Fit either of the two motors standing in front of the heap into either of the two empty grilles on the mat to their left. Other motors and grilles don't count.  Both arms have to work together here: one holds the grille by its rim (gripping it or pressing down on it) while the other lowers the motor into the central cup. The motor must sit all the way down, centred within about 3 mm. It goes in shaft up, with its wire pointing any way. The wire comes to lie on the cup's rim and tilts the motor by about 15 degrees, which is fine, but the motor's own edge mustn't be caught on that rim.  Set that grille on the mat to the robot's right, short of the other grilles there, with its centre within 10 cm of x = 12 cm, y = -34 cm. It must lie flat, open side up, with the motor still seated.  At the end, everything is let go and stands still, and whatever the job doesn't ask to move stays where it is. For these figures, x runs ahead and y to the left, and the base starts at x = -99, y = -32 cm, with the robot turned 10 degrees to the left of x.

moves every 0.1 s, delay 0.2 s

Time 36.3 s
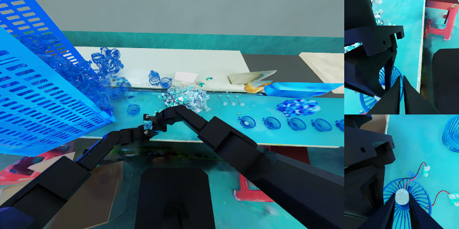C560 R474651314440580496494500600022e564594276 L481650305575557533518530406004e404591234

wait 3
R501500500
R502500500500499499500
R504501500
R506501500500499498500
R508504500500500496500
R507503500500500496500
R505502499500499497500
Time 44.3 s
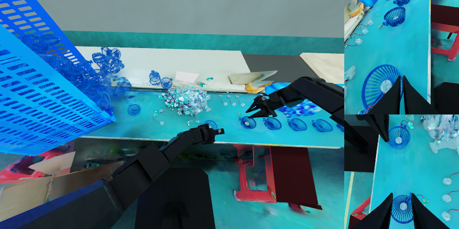C560 R602626324450587497495501600031e636546266 L564650308575556533520529406004e463605254

R493498503 L498503499
R492498504 L498503499
R489499504 L498503499
R489499505 L498503498
R489498505501498502500 L498503499
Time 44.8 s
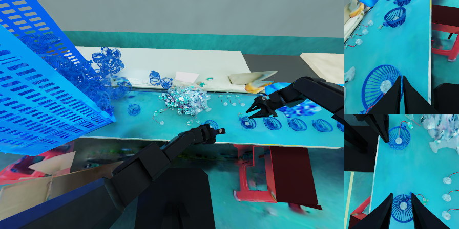C560 R602626324450587497495501600031e636545266 L565650308576557533519529406004e463604255

R489498505 L498503499
R488498505 L498503499
R488499505 L498503498
R489499504 L498503499
R488499504501498502500 L498502499
R488499504 L498502499500500501518
R488499504501498502500 L498502499500500501518
R488499505501498502500 L499500500501500500512
R488499505501498502500 L500497501
R488499505501498503500 L501496500
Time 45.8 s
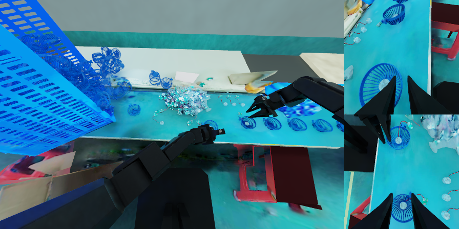C560 R603626324450587497495501600031e636545266 L564651308574558532518529406020e463604255

R488499505501498503500 L501496500
R489500504 L501496500
R489499505 L500493499
R488499505 L500490499
R488499505 L498480497
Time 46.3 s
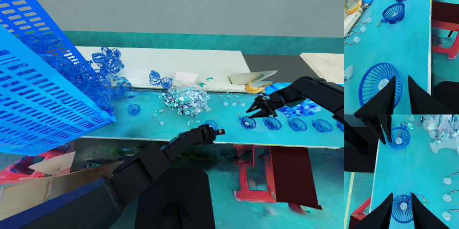C560 R602626324449586496495501600031e636545266 L564652308574559533518529406021e463604255

R488499505 L496473494501501497500
R488499505 L494463493501501495500e480503495
R488499505 L491457493502500495500e478502495
R488499505 L483453495504501496500
R488499505 L479452492503501495500
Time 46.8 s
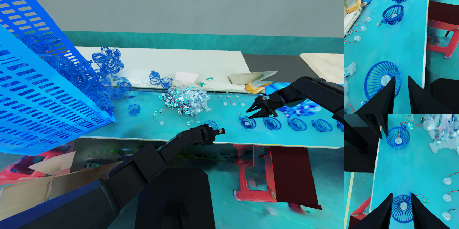C560 R602626324449586496495501600031e636545266 L561646305572561531518527405021e459605253

R488499505 L477455492503500495500
R490499504 L475457496503500495500
R492500503 L483465498503500495500
R495499502 L489472499503500496500
R496499501 L497481497502500496500
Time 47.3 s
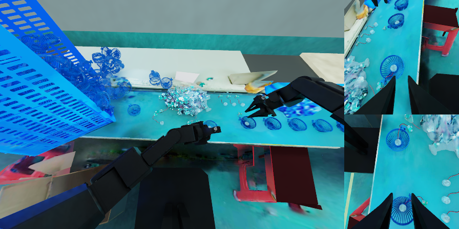C560 R601626324449586496494501600031e635545267 L549632302573561531517528406021e447605250

R496499501 L499486498502500496500
R496499501 L499489498501500497500
R496499501 L499489499501500497500
R496499501 L499489499502500497500
R496499501 L499489499502500497500
R496499501 L499489499501500497500
R497499501 L500489499501500497500
R497500501 L500489499502500497500
R497500501 L500489499502500497500
R497500501 L500489498501500497500
L500489498501500497500
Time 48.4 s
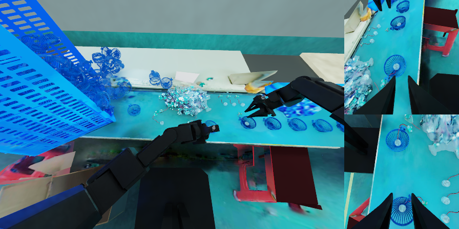C560 R601626324449586496494501600031e635545267 L548629302573560531517529406021e445605249

L500489499502500497500
L500489499502500497500
L500489498501500497500
L500489498501501497500
L500489498502501497500
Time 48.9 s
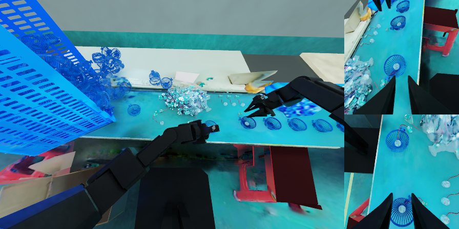C560 R600626324448586496494501600031e635545267 L548629302573560531517529406021e445605249

L500489499502500497500
L500489500502500497500
L500489499501500497500
L500489498501500497500
L500488499502500497500
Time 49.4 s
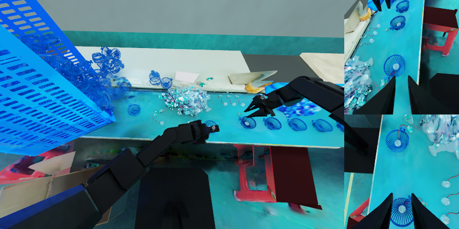C560 R600626324448586496494501600031e635545267 L548629302573560531517528406021e445605249

L500489499502500497500
L500489499502500497500
L500489498501500497500
L500489498501500497500
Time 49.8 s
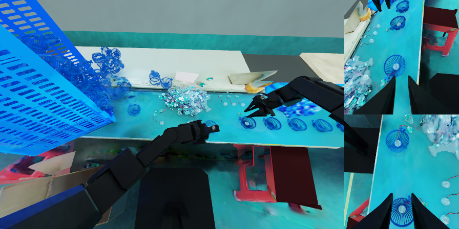C560 R600626324448586496493500600031e635545267 L548629302573560531517529406021e445605249

L500489499502500497500
done
